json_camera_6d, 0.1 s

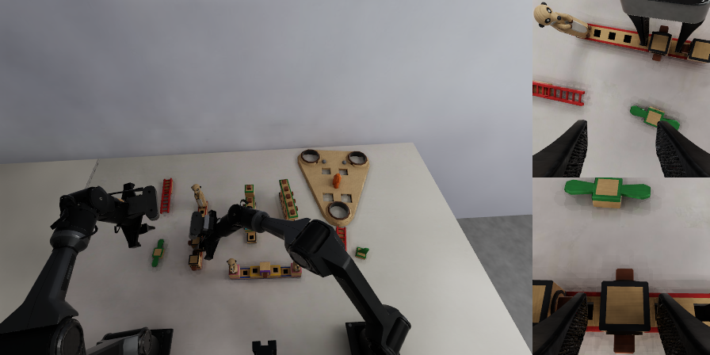R -226 212 913, -68 48 55, -5 -79 62, 50. L -323 112 755, 17 28 94, 24 92 -31, 50. Camera 887, -3 -62 -79
{"right": {"position": [-0.226, 0.212, 0.913], "rotation": [-0.728, -0.394, -0.561, -0.049, -0.786, 0.616], "gripper": 0.050}, "left": {"position": [-0.323, 0.112, 0.755], "rotation": [0.956, -0.278, -0.094, 0.236, 0.920, -0.314], "gripper": 0.050}}

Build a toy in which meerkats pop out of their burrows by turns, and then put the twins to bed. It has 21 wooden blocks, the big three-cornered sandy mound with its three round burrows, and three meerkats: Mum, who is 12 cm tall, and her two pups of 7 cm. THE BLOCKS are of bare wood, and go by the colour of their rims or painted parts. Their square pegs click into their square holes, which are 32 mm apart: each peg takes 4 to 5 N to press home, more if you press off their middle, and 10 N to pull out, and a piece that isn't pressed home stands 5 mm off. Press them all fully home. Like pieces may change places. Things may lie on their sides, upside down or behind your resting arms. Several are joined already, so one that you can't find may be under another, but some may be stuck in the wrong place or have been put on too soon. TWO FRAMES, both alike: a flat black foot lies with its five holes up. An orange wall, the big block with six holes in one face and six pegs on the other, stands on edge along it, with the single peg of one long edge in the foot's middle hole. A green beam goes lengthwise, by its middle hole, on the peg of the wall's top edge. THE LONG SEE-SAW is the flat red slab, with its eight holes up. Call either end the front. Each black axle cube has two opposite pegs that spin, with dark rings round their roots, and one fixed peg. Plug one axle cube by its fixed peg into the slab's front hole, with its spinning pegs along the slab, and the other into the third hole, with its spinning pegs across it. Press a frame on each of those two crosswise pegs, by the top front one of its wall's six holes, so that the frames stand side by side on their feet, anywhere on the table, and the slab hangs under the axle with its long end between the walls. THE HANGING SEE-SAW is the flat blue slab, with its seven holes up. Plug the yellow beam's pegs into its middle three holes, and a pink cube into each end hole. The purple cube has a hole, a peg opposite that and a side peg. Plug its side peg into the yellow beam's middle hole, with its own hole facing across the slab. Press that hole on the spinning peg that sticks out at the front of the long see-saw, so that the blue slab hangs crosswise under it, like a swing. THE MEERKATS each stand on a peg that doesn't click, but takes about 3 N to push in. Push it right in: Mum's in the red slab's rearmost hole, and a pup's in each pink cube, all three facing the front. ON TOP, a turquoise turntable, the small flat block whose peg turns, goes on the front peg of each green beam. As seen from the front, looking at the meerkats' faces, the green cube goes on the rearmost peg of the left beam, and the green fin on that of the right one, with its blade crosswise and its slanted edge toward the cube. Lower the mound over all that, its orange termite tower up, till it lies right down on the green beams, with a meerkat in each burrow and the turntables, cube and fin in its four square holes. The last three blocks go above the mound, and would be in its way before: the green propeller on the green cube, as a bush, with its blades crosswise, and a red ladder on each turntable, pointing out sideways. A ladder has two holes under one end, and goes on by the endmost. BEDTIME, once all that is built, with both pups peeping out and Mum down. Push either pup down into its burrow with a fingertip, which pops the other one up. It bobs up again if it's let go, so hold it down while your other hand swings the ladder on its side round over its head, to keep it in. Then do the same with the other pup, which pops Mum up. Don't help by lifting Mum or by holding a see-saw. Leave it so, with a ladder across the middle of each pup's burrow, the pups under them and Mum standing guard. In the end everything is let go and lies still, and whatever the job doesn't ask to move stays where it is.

{"right": {"position": [-0.225, 0.211, 0.914], "rotation": [-0.728, -0.395, -0.560, -0.044, -0.788, 0.614], "gripper": 0.050}, "left": {"position": [-0.323, 0.112, 0.756], "rotation": [0.956, -0.277, -0.096, 0.235, 0.920, -0.314], "gripper": 0.049}}
